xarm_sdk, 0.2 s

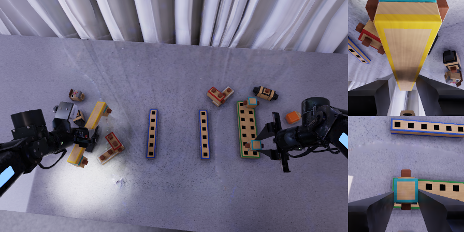R 337 -259 92, 9 44 -89, 99 1 11, 31. L 373 293 108, 54 -24 -80, 19 97 -16, 31. Camera 150 -6 709, 42 3 -91, 2 -100 -2
right.set_servo_cartesian([337.2, -258.8, 91.5, 173.1, -25.9, 93.4])
right.set_gripper_position(316)
left.set_servo_cartesian([372.6, 292.6, 108.1, -168.6, 35.0, 175.4])
left.set_gripper_position(318)

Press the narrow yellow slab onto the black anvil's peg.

right.set_servo_cartesian([332.6, -269.0, 85.1, 177.4, -23.2, 90.0])
right.set_gripper_position(174)
left.set_servo_cartesian([373.1, 306.4, 100.0, -174.6, 37.6, 170.4])
left.set_gripper_position(177)
